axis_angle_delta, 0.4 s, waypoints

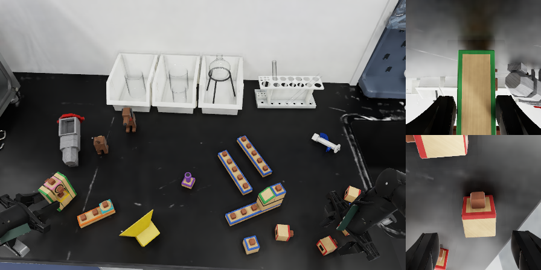R 289 -282 62, -9 27 -96, -92 -39 -3, 55. L 349 451 60, 78 -41 -48, 46 89 1, 31. Camera -1 24 766, 65 3 -76, 5 -100 0

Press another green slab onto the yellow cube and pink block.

right position: 0.0 0.0 0.0; gripper: 5.6
left position: -0.3 -0.8 -0.9; rotation: -0.39 0.28 -0.88 2.2; gripper: 0.0
